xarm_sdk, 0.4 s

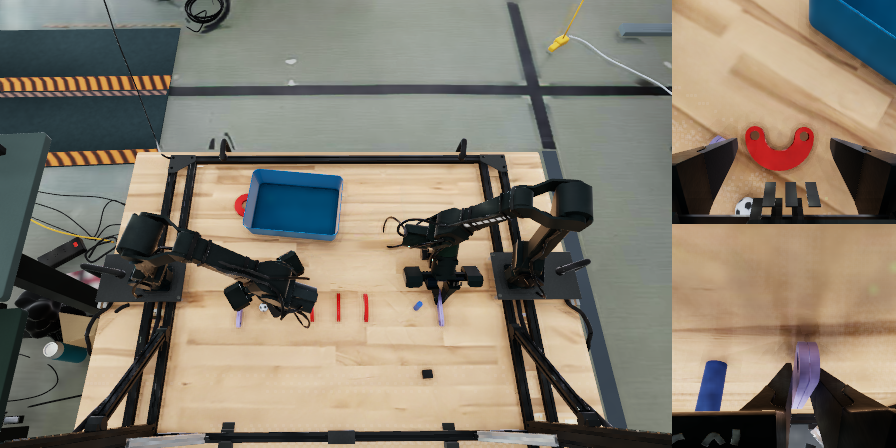R -58 -253 17, -64 0 -77, 0 -100 0, 9. L 3 193 48, 41 23 -88, 51 -86 1, 79. Camera -289 18 1036, 40 -1 -92, -1 -100 1
right.set_servo_cartesian([-58.0, -253.3, 17.3, -179.7, 39.7, 0.3])
right.set_gripper_position(97)
left.set_servo_cartesian([3.1, 192.6, 48.2, 179.2, -28.0, 31.2])
left.set_gripper_position(846)

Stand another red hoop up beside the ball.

right.set_servo_cartesian([-58.1, -253.9, 15.5, -180.0, 39.7, 0.1])
right.set_gripper_position(0)
left.set_servo_cartesian([3.6, 196.4, 42.1, 179.5, -29.0, 30.4])
left.set_gripper_position(850)
